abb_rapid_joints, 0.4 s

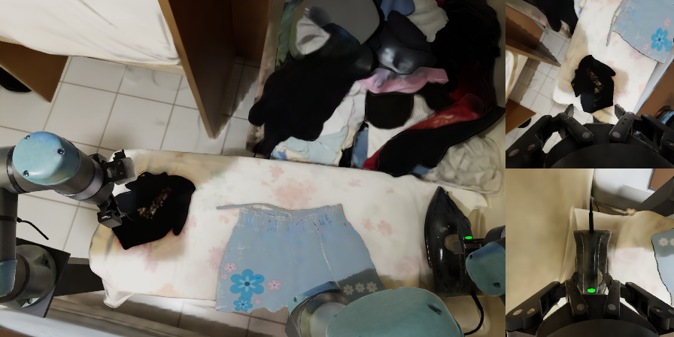R joints 38 -90 130 -131 -90 -68, 352 -628 82, 0 0 -100, -29 96 0, 60. L joints 23 -116 135 -109 -90 -190, 235 190 164, 0 1 -100, -83 -56 -1, 88. Camera 161 -147 984, 26 7 -96, 27 -96 0
T_ROB_R: MoveAbsJ [38.2,-89.7,130.0,-131.0,-90.2,-68.2], vmax, fine, tool0;
T_ROB_R: g_MoveTo 60.3;
T_ROB_L: MoveAbsJ [23.4,-116.3,134.9,-108.6,-89.7,-190.0], vmax, fine, tool0;
T_ROB_L: g_MoveTo 87.6;

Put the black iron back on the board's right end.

T_ROB_R: MoveAbsJ [38.3,-92.3,128.1,-126.5,-90.2,-68.2], vmax, fine, tool0;
T_ROB_R: g_MoveTo 73.8;
T_ROB_L: g_MoveTo 87.4;
